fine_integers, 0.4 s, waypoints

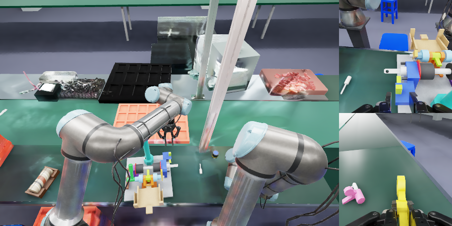R 356 -519 9, -17 -80 -57, -98 21 0, 18. L 492 42 136, -67 -10 -73, -15 99 1, 32. Camera -59 10 974, 68 4 -73, 5 -100 0
35582,-51948,888,14355,-17757,7522,1831,49154,4233,13590,1828,-23867,637,3248

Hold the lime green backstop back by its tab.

35572,-51860,938,14417,-17667,7389,5,48330,4159,12647,1929,-23931,676,3157
